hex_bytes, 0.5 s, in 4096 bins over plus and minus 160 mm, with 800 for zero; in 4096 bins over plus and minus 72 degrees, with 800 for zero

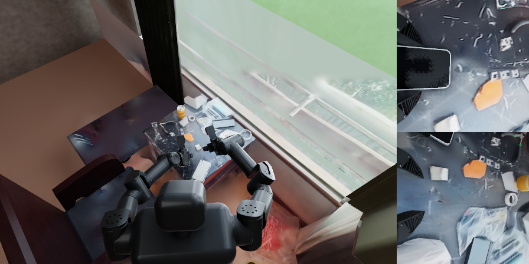R 63 1352 789, -24 84 48, 90 1 44, 52. L -104 1413 745, -5 88 46, 99 -1 13, 71. Camera 1420, 0 83 55, 100 0 0

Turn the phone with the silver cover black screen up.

8008008008008008007548398307F27F980C7F76D7
